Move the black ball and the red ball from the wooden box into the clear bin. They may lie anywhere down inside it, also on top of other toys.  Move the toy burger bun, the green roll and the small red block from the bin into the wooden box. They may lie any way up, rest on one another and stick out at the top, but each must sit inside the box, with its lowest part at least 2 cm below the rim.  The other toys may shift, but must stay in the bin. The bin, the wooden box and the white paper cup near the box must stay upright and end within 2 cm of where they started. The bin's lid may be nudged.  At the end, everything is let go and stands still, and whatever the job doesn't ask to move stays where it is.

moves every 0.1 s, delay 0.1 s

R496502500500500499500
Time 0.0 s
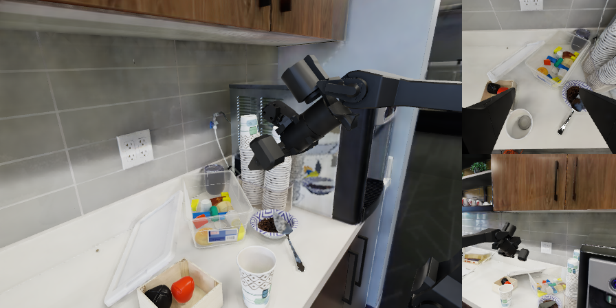C519 R515553386444566550567500574086

R486510501498498497500
R472520501496496493500
R459530499496495490500
R449540494496494487500
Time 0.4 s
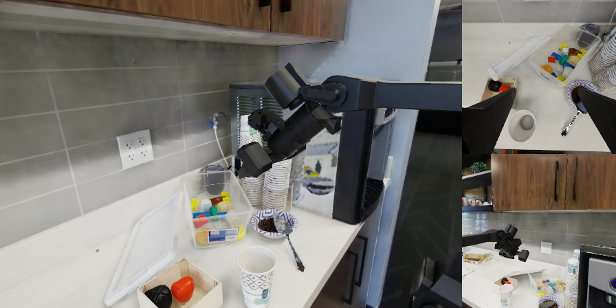C519 R507559385447572545564499577086

R444550488496493485500
R442557481497492484500
R444563474498492483500
R450564470500492483500
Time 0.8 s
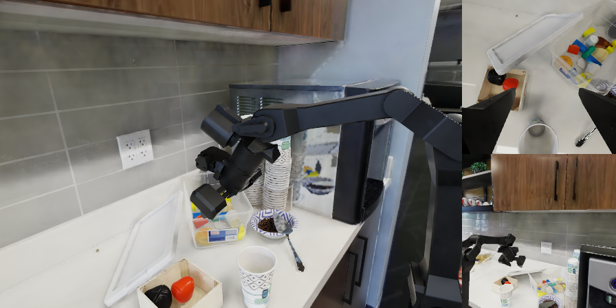C519 R485581379459584536554490584086

R457562467501492485500
R467554469502493488500
R478542475502495491500
R488526485501497494500
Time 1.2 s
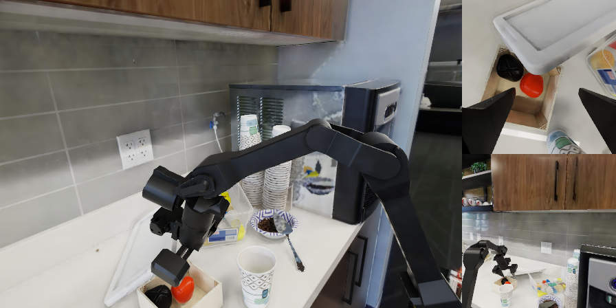C519 R469605366473590533541480589086

R495509494
hold
hold
hold
